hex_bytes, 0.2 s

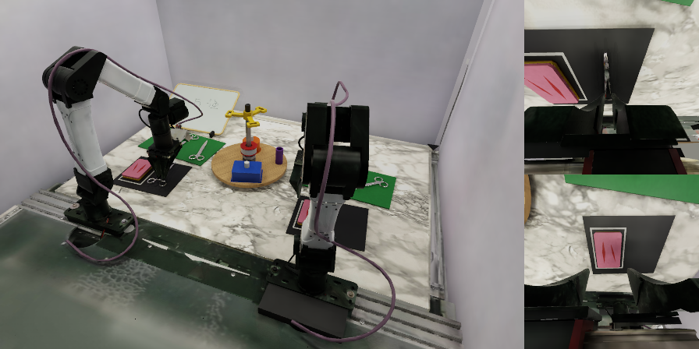R 144 581 698, 10 95 30, 95 0 -31, 81. L -323 644 879, 0 100 2, 94 1 -34, 17. Camera 673, 0 59 80, 100 0 0

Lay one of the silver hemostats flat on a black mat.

80080080080080080012A81380680A800800800FFF
